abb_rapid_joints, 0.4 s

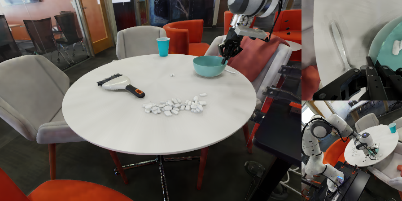R joints -44 36 16 -133 13 171 -6, 465 -207 59, 14 16 -98, 63 75 21, 4. Camera 184 625 371, 60 -58 -55, -73 -68 -7
MoveAbsJ [-44.4,36.1,16.0,-132.9,13.0,170.9,-5.8], vmax, fine, tool0;
g_MoveTo 4.4;

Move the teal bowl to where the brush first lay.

MoveAbsJ [-44.6,37.0,16.2,-131.8,13.6,170.8,-6.7], vmax, fine, tool0;
g_MoveTo 0.4;
